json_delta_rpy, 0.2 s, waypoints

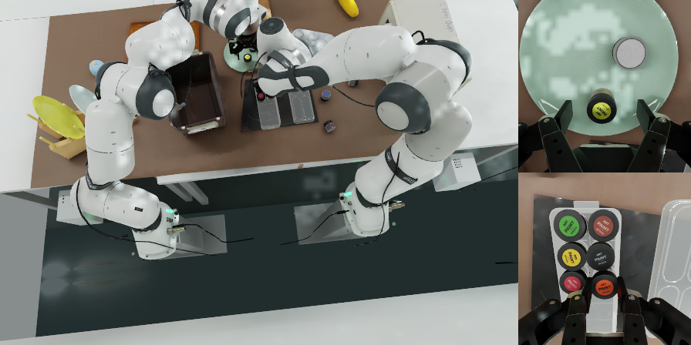R 413 -90 52, 0 0 -100, 5 -100 0, 34. L 595 -18 40, 0 0 -100, 2 -100 0, 77. Camera -209 7 1086, 28 -2 -96, -10 -99 -1

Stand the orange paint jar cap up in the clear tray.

{"right": {"position": {"x": -2.0, "y": 0.0, "z": -0.6}, "rotation": {"roll": 0.0, "pitch": 0.0, "yaw": -0.1}, "grip": 0.00}, "left": {"position": {"x": -2.3, "y": 2.8, "z": 0.9}, "rotation": {"roll": 0.2, "pitch": 0.0, "yaw": 0.1}, "grip": 0.87}}
